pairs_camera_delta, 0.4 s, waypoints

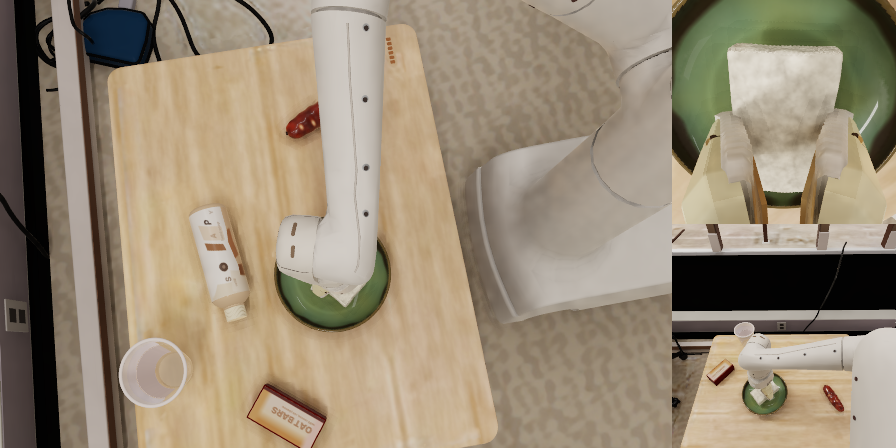R -1 84 993, 0 22 98, 63 -76 17, 63. Camera 1048, 0 -21 -98

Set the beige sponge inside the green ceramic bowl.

position x=-2 y=+5 z=+13 rotation rx=+0.1 ry=-0.1 rz=-0.8 grip=-13
